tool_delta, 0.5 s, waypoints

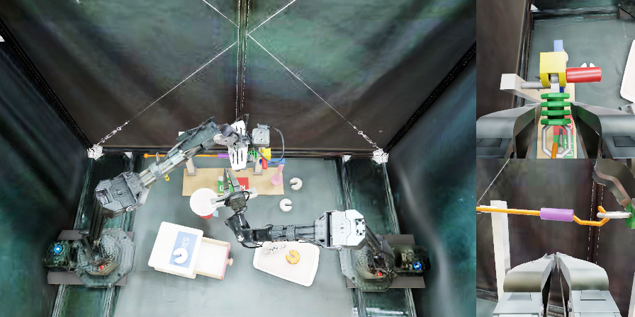R -21 1006 455, -27 -17 95, 96 -2 27, 0. L 64 953 489, 55 83 11, 3 11 -99, 30. Camera 1242, 2 89 45, 100 -2 0

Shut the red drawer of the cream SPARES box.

R483486463512477489500 L500499498500501500517
